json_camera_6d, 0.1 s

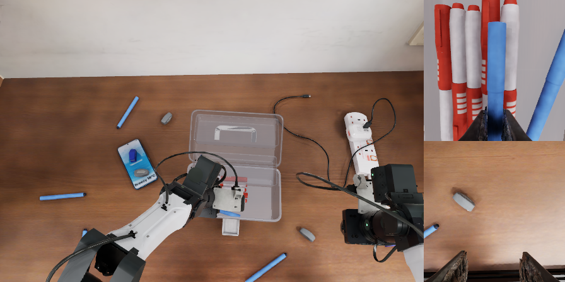R 316 195 680, 2 30 95, 100 3 -3, 39. L 9 154 858, 31 14 94, -6 99 -13, 10. Camera 878, -2 -45 -89
{"right": {"position": [0.316, 0.195, 0.680], "rotation": [0.038, -0.952, 0.303, 0.999, 0.031, -0.030], "gripper": 0.039}, "left": {"position": [0.009, 0.154, 0.858], "rotation": [0.949, 0.016, -0.315, -0.059, 0.990, -0.126], "gripper": 0.010}}

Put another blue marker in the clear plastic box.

{"right": {"position": [0.316, 0.195, 0.680], "rotation": [0.037, -0.953, 0.302, 0.999, 0.029, -0.029], "gripper": 0.039}, "left": {"position": [0.009, 0.153, 0.860], "rotation": [0.952, 0.023, -0.305, -0.061, 0.991, -0.116], "gripper": 0.000}}
